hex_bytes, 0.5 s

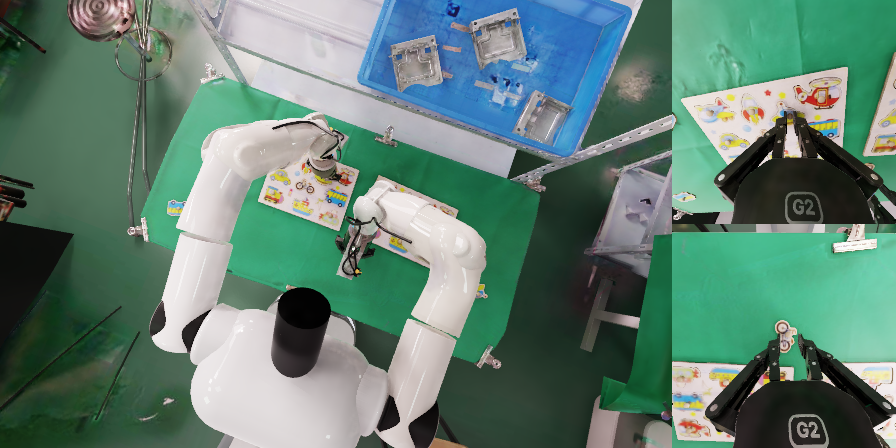R 36 1192 17, -10 96 -26, -94 0 34, 30. L -45 1209 270, 0 100 1, 86 0 -50, 11. Camera 1233, -1 100 10, 100 1 0

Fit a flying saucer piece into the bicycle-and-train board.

8197FD840800800800B058017FB8197FD803808AF6
